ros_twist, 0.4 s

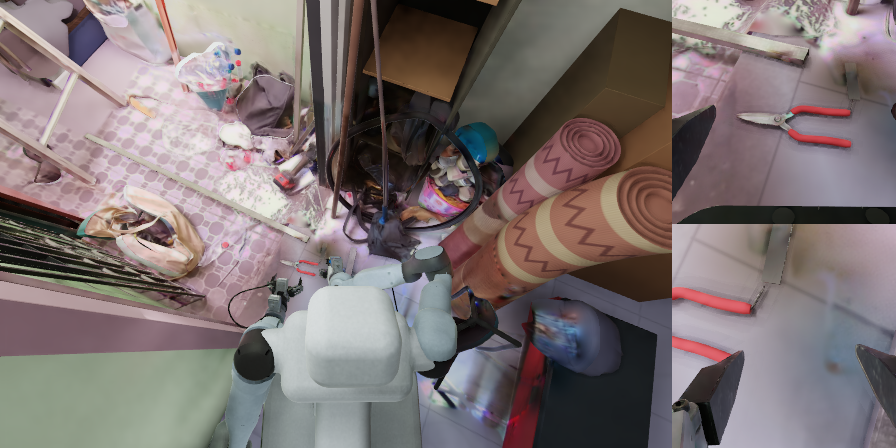R 340 44 147, 40 15 -90, 9 -99 -13, 71. L 288 216 280, 78 -11 -61, -12 -99 2, 101. Camera 13 31 1643, 35 -1 -94, -1 -100 1

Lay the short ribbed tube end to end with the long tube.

right_twist: {linear: {x: -0.136, y: -0.171, z: -0.031}, angular: {x: -0.29, y: 0.35, z: -0.68}}
right_gripper: {position: 0.071}
left_twist: {linear: {x: 0.000, y: 0.000, z: 0.000}, angular: {x: 0.00, y: 0.00, z: 0.00}}
left_gripper: {position: 0.101}
